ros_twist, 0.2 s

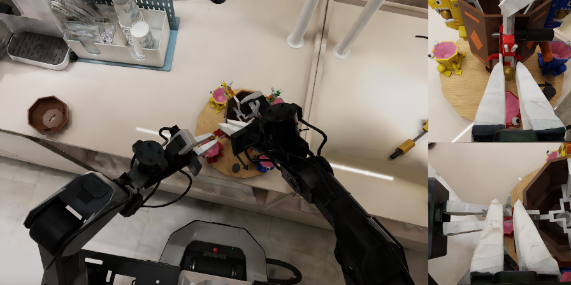R 420 39 206, 40 69 -60, 66 -67 -34, 9. L 392 74 158, 66 -68 -30, -72 -70 1, 15. Camera 164 24 935, 27 5 -96, 17 -99 0

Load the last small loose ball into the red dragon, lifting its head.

right_twist: {linear: {x: -0.005, y: 0.001, z: 0.001}, angular: {x: -0.01, y: 0.01, z: 0.01}}
right_gripper: {position: 0.000}
left_twist: {linear: {x: 0.018, y: -0.015, z: 0.004}, angular: {x: 0.00, y: 0.01, z: 0.03}}
left_gripper: {position: 0.000}
